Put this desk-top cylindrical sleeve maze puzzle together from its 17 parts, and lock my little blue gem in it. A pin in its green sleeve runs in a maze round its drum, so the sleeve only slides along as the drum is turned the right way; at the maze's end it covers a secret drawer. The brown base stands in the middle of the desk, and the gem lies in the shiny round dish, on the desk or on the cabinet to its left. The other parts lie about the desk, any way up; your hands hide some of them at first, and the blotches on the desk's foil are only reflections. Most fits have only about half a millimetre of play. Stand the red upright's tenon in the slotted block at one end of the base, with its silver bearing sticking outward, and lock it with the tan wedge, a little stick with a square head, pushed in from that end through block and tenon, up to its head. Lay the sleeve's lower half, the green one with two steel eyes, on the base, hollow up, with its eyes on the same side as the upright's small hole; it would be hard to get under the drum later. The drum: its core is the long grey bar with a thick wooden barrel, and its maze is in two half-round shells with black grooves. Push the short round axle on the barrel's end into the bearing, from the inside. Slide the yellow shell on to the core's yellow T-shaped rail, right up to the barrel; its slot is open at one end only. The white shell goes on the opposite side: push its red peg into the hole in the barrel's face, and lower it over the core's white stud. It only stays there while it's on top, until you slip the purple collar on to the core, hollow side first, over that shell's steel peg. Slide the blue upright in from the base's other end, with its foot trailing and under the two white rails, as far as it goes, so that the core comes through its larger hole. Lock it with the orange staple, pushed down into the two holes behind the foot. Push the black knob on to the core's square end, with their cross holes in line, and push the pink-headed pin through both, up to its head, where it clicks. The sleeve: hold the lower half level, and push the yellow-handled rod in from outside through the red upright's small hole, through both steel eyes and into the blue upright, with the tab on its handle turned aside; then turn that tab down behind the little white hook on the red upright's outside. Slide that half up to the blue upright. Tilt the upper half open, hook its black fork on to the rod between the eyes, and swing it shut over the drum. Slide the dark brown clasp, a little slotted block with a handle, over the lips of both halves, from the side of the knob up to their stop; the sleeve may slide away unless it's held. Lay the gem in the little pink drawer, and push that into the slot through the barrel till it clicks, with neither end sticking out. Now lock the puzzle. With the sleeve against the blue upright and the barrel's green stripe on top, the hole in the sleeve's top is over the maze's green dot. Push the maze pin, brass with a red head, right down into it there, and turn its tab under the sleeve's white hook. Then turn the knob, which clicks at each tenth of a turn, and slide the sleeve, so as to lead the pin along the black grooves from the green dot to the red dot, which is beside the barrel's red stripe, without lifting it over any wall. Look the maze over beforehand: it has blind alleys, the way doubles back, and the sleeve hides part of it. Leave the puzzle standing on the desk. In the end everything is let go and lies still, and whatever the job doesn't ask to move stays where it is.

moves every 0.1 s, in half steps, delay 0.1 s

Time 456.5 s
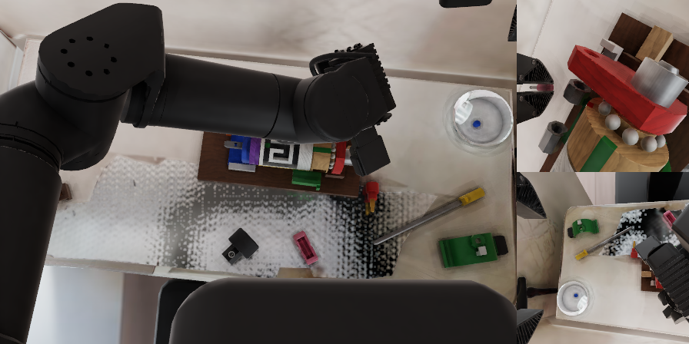C578 R572641305511598485508514599100e596530252 L515711329476592529412492452010e457616289

L502512498
L502514496
L500510498e497516492
L500504498e496512494
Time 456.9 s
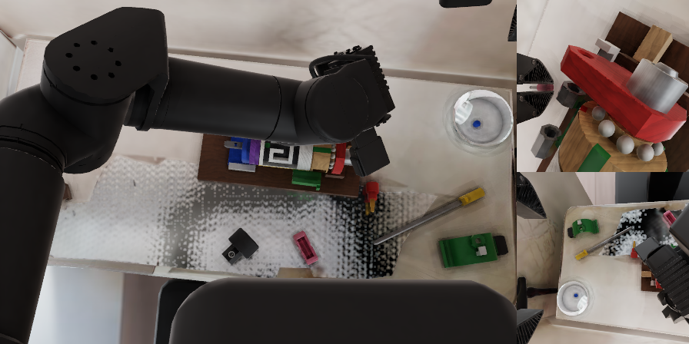C578 R572641305511598485508514599100e596530252 L515713329476592530412492453010e457617289

L500500500
hold
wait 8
L500500500500500500520
L500500500500500500520
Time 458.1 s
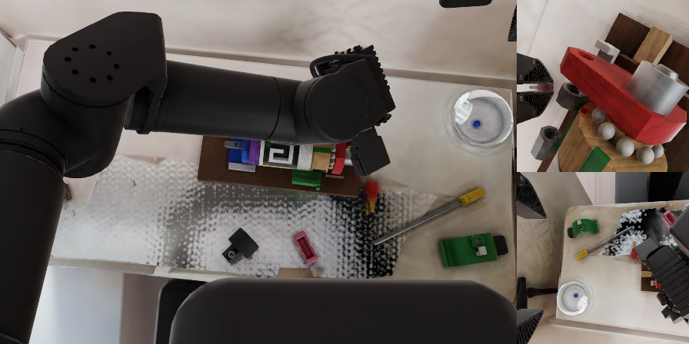C578 R572641305511598485508514599100e596530252 L515713329476593529413492452012e457618288

L500500500500500500517
L500500500500500500507
hold
hold
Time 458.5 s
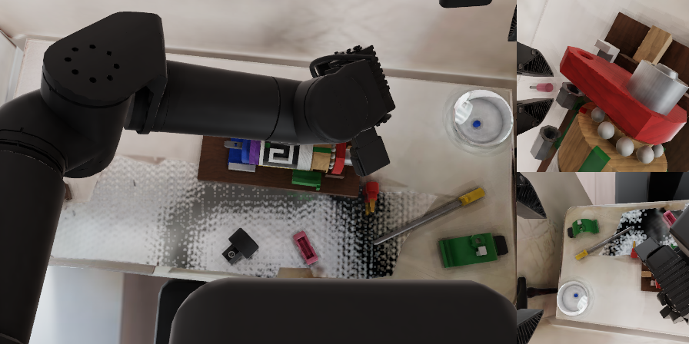C578 R572641305511598485508514599100e596530252 L515713329476593529413492452028e457618288

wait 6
R470496496506498500500
R440492493512494501500
R427488490512492501500
R450490494508494501500
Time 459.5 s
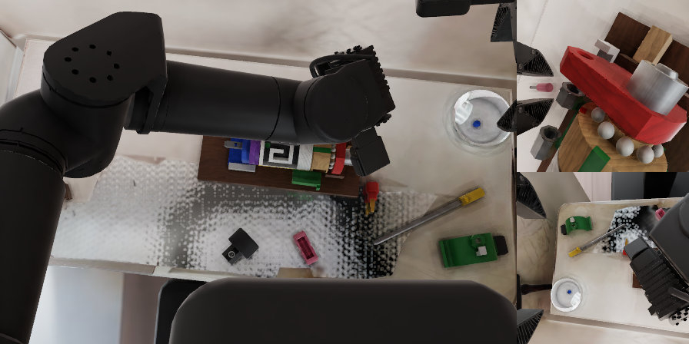C578 R565640304511599490507509599100e594528252 L515713329476593529413492452028e457618288

R460492495506494500500
R462494495506496500500
R462494495506496500500
R470496496506496500500
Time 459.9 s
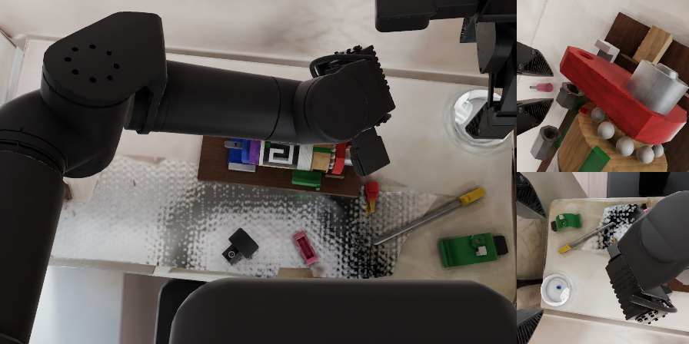C578 R555638303510599496504504600100e590526252 L515713329476593529413492452028e457618288

R476496496
R480496496504498500500
R484498499
R484498497
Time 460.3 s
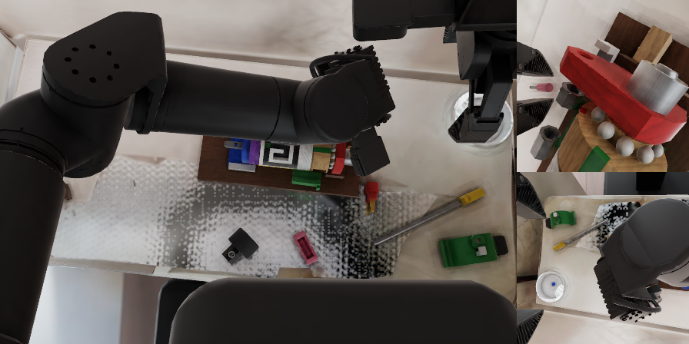C578 R552638303510599498503501600100e588525252 L515713329476593529413492452028e457618288

R484498497502498500500
R484498499
R490498497502498500500
R494500500
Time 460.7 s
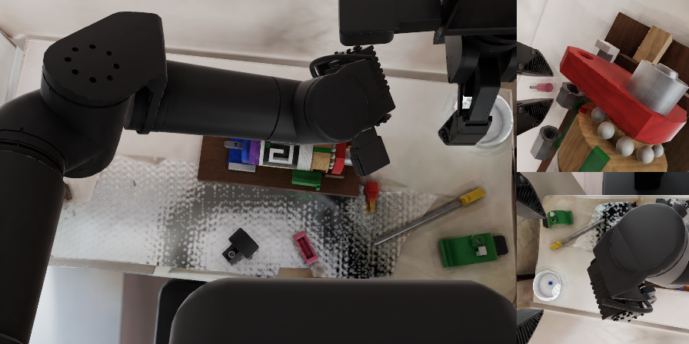C578 R549637303510600500502500600100e586525252 L515713329476593529413492452028e457618288

hold
hold
hold
L509456485500502500500
L519414469498504500500
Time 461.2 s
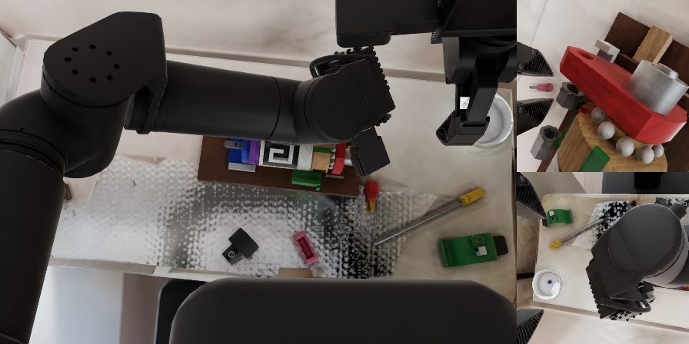C578 R549637303510600500502500600100e586524252 L515712328475593529413492452028e456617289

L513394461494518498500
L494398453488528497500
L480418448484532499534
L482434448482534499534e449438516
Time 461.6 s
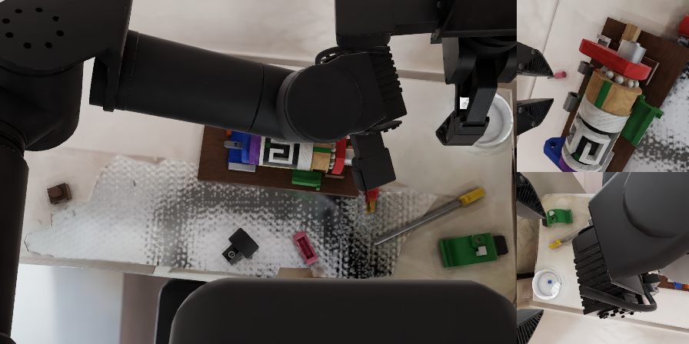C578 R549637303510600500501500600100e586524252 L515694319479594525407489465032e448608293

L478460448482534501526e457446513
L478474452484534501510
L476490446482534501500
L476494446482534499500
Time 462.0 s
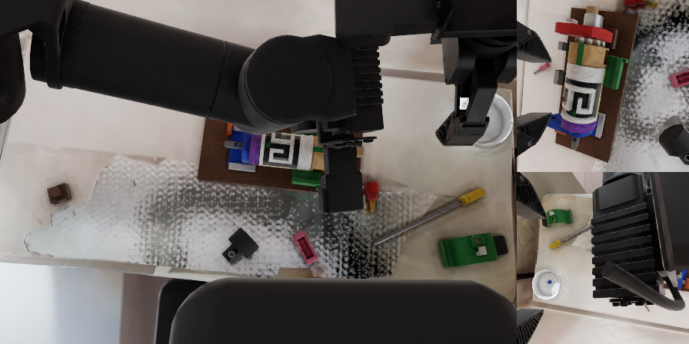C578 R549637303510600500501500600100e586524252 L511687308484597516401485491061e439599295

L478498446482534499500
L478498446482534501500e482472501
L476500446482532501500e486472503
L474498450484532501500
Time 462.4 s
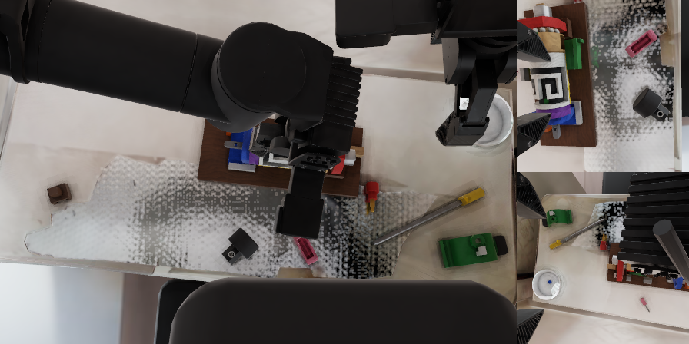C578 R549637303510600500501500600100e586525252 L507686296487599506403487518062e434596295

L474500446482534501500
L476500444482534501500
L476504446482532501500
L476510444482534501500
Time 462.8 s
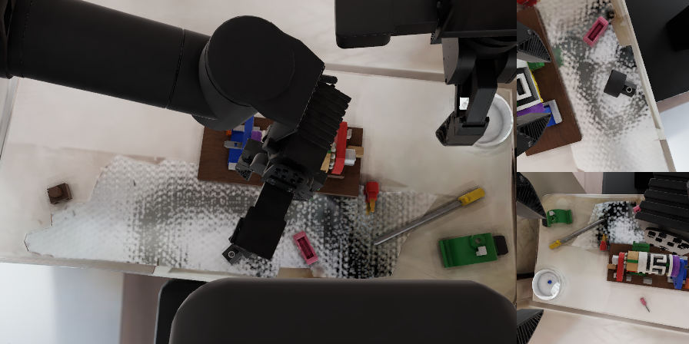C578 R549637303510600500501500600100e586525252 L502686284487599497410490543062e432593294

L476524446482532501500
L480532454484528501500
L485530465488520501500e516506503
L490526473492514501500e516506503
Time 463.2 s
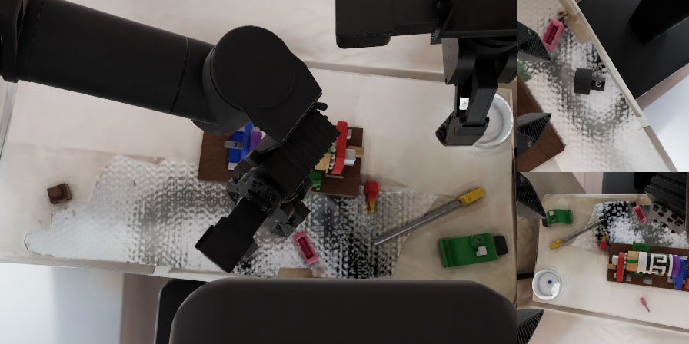C578 R549637303510600500501500600100e586525252 L498692273486598487422497563062e433595294

L489524481494512502500
L491524483494510500500
L493522485496508500500
L495516488496506502500
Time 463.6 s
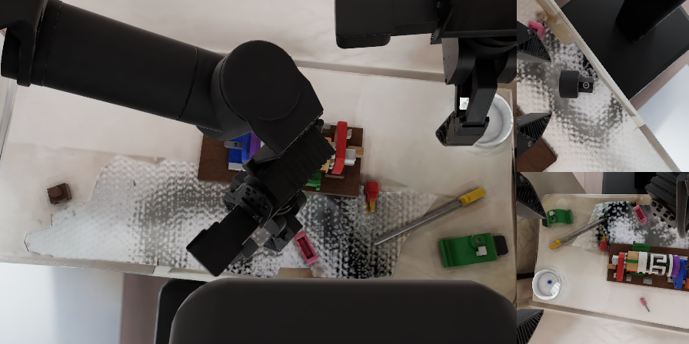C578 R549637303510600500501500600100e586525252 L496695271484598485427499568062e435596295

L497514488496506502500
L497512490496506500500
L495514488496506500500
L495514490
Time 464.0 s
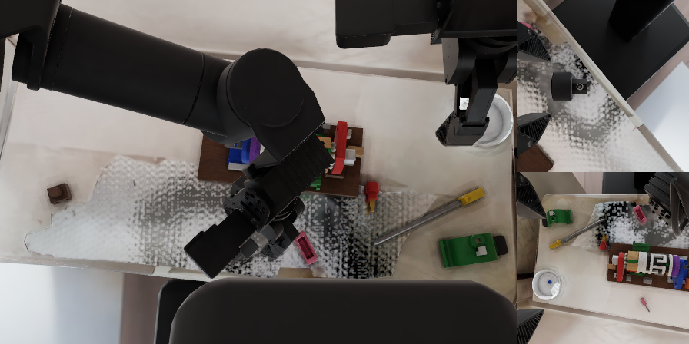C578 R549637303510600500501500600100e586525252 L495698268483597483430500571062e437598295

L497510492498504500500
L500504496
hold
hold
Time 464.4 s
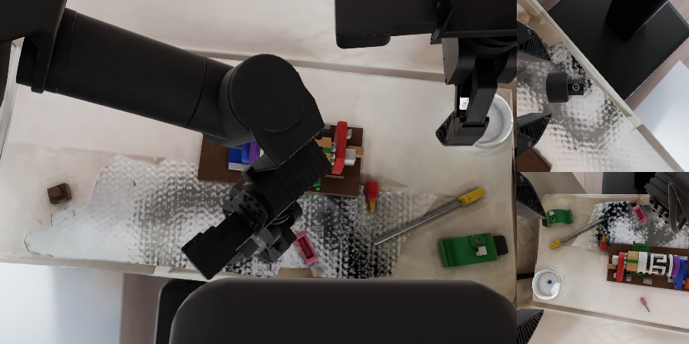C578 R549637303510600500501500600100e586525252 L495699267483597483431501573062e437599294

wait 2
L494522494
L489538491500498502500
L487540487
L493526491
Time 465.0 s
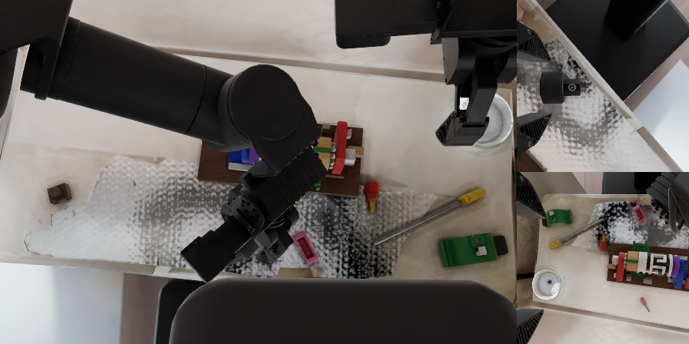C578 R549637303510600500501500600100e586525252 L494704266483597483431500572062e437602294

L494522494
L496520496
L494520496
L498512498
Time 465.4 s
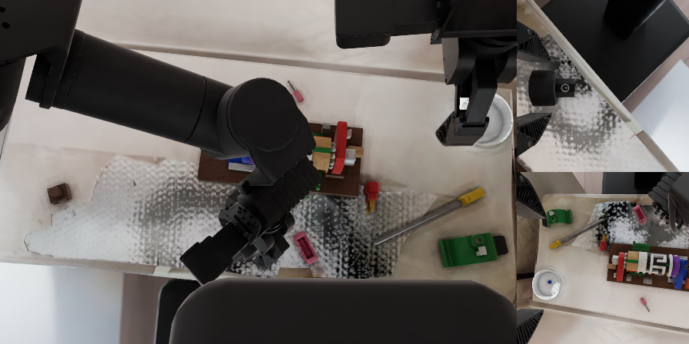C578 R549637303510600500501500600100e586525252 L493708265482597483431500572062e437604293

L498510498
L498512498
L496516498e494520494
L496516498e495522492
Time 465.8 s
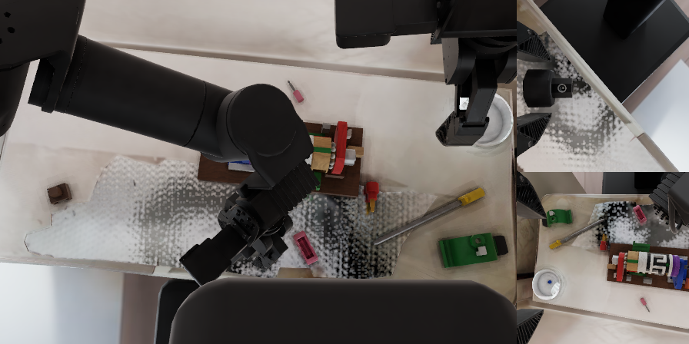C578 R549637303510600500501500600100e586525252 L492711265482597483431500572062e437606293

L498512496
L500504500
hold
L500500502500500500460
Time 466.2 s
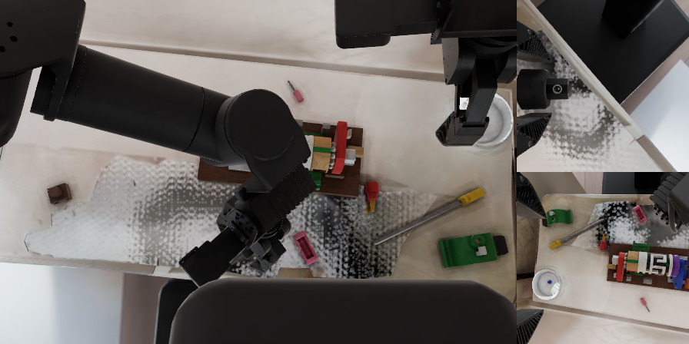C578 R549637303510600500501500600100e586525252 L492713264482597482431501572062e437608292

L500500502500500500460
L502498502500498500460
L502498500500500500460
L502498500500500500460
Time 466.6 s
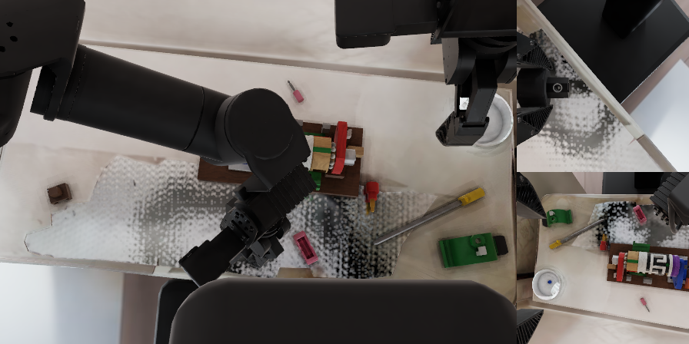C578 R549637303510600500501500600100e586525252 L492713264482597482431501572044e437608292

L500500502500500500460
hold
hold
hold
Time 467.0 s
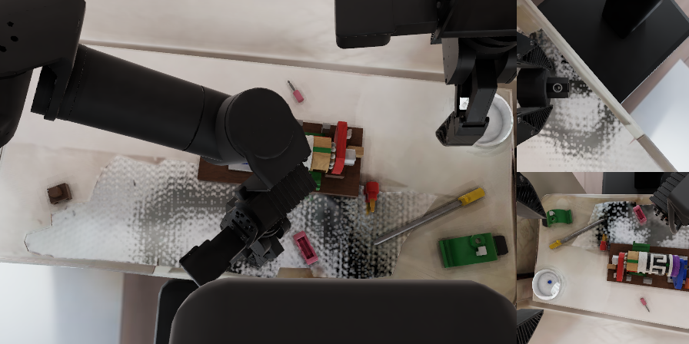C578 R549637303510600500501500600100e586525252 L492713264482597482431500572044e436608292

hold
L504452502
L506404506500498500490
L504414520502482498490
L496450530502468498490
L488480529502462500490
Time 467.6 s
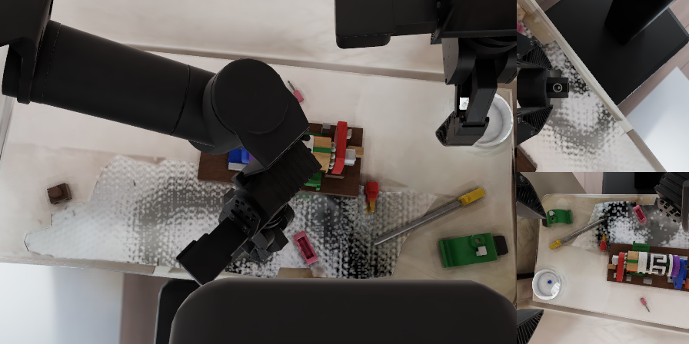C578 R549637303510600500501500600100e586525252 L492699266484597480425501566044e432601293

L490490527502460500490
L488494523500460500490
L488496523500460500490e457486487
L488498523500460500490e459486487
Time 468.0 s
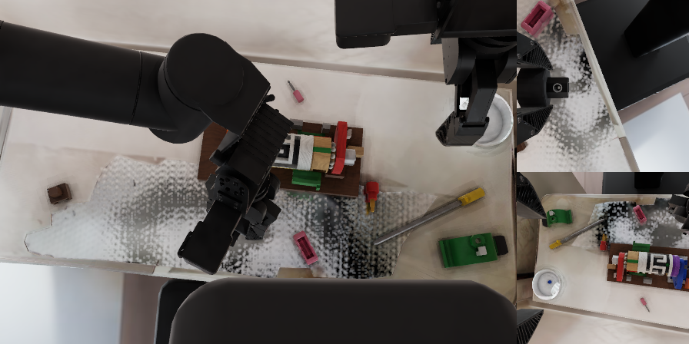C578 R549637303510600500501500600100e586525252 L490697272490597477409501542044e421600290

L486496525500462500490
L486496523500462500490
L488496523500460498490
L490496521498460498490
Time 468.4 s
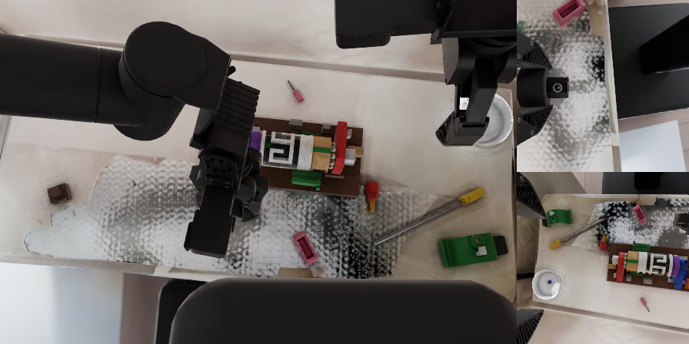C578 R549637303510600500501500600100e586525252 L487697277497597475401501514044e413598287

L488496521498460500490
L490496521500462500490
L490498521500462500490
L490498521500460500490
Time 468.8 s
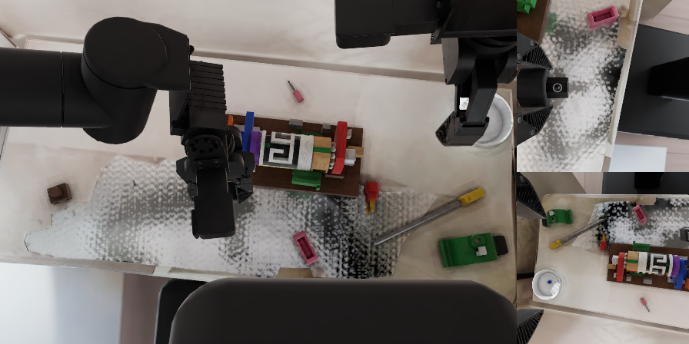C578 R549637303510600500501500600100e586525252 L484696283505597475402501482044e405598281

L490496521500460498490
L490496519498462498490e475490482
L488496521498462500490e479490484
L486496525500462500490
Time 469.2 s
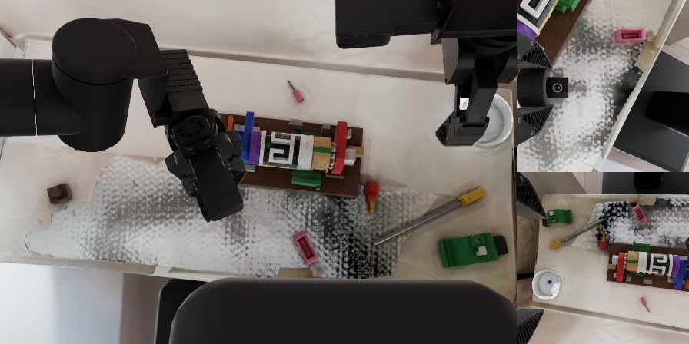C578 R549637303510600500501500600100e586525252 L482696287513597478411501455044e400598277

L488496523500460500490
L490496521500460500490
L490496519500462500490
L490496521500462500490
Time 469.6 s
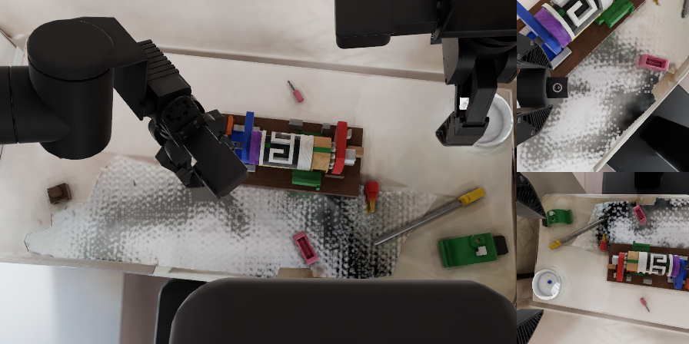C578 R549637303510600500501500600100e586525252 L480696292518597482425501434044e397597274

L490496521500460498490
L490496521500460498490
L488498521498462500490
L490496521498462500490e496496496
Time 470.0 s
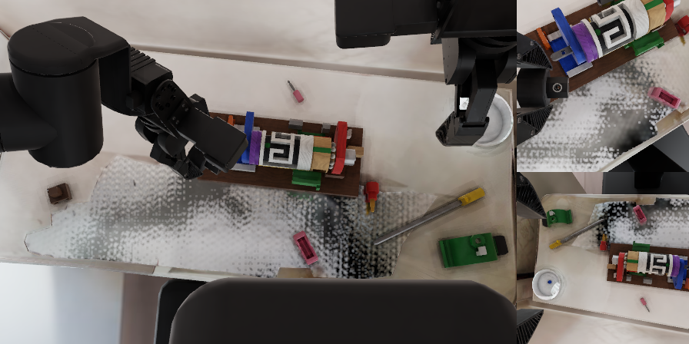C578 R549637303510600500501500600100e586525252 L478695297523597488447502415044e394598271

L490496523500462500490
L488494525502462500490
L490496523500462500490
L493510517498466500490
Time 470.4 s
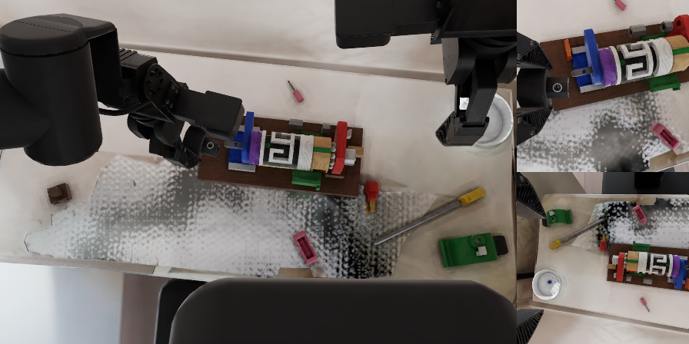C578 R549637303510600500501500600100e586525252 L475695302525597495473502404044e393599270

L497520516500472498490
L499518508500484500490
L500516500
L504516500
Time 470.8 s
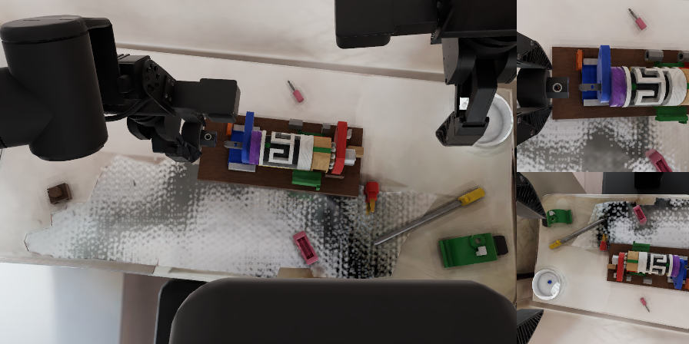C578 R549637303510600500501500600100e586525252 L474698305526597499489502401044e394602270

L502518498
L502518498
L502518496
L502516498
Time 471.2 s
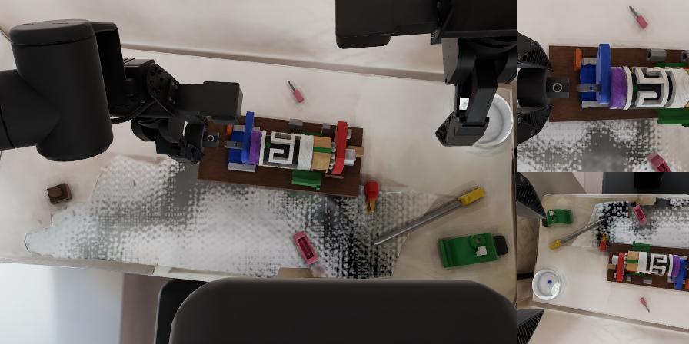C578 R549637303510600500501500600100e586525252 L475701305526597499489502401044e395603270

L500514498
L500508498
L500504498
hold
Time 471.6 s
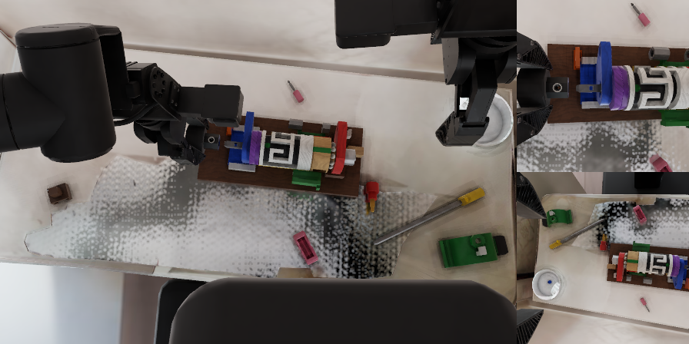C578 R549637303510600500501500600100e586525252 L475703305526597499489502401044e395604271

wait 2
L502502496
L504502496
L508502497
L510500497
L514500497
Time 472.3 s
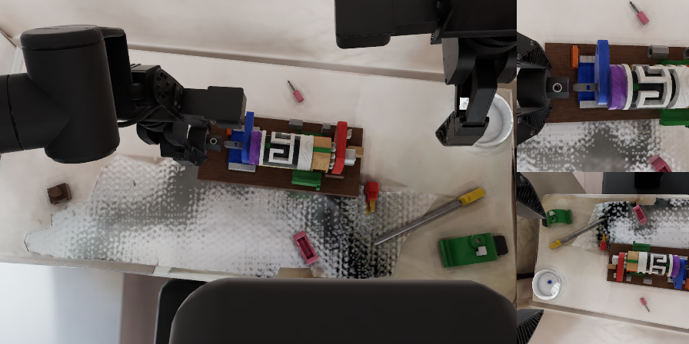C578 R549637303510600500501500600100e586525252 L476703305525597499489502401044e396605271

L514500499
L516498497
L514498499
L520498498
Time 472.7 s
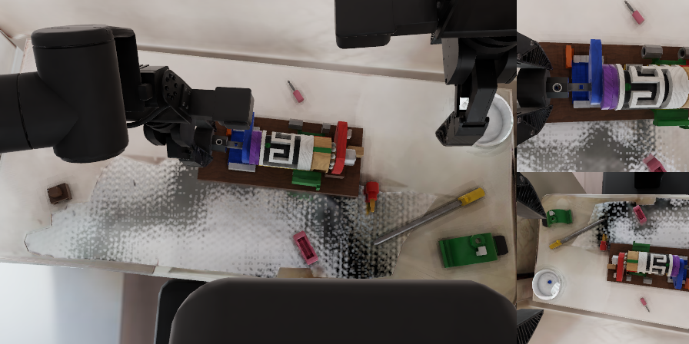C578 R549637303510600500501500600100e586525252 L478703304525597499490502401044e398605273

L524500496
L525500494
L516500495
L514500497
